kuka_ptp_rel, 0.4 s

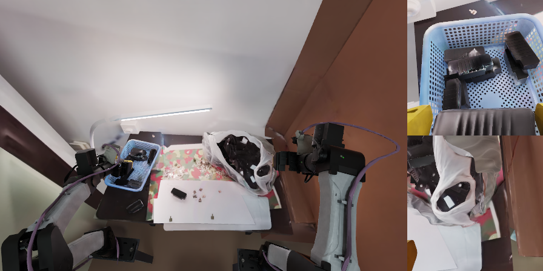R joints -13 77 97 -82 -5 -10, 277 -360 307, 47 -2 -88, -3 -100 0, 94. L joints 17 67 36 -10 24 21, 331 342 140, 78 -18 -61, -25 -97 -3, 75. Camera -58 -58 851, 63 4 -78, 8 -100 2

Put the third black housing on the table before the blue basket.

L: PTP_REL {A1 9.23, A2 -7.62, A3 -0.70, A4 -15.34, A5 7.75, A6 13.16}
L: GRIP(64.0)
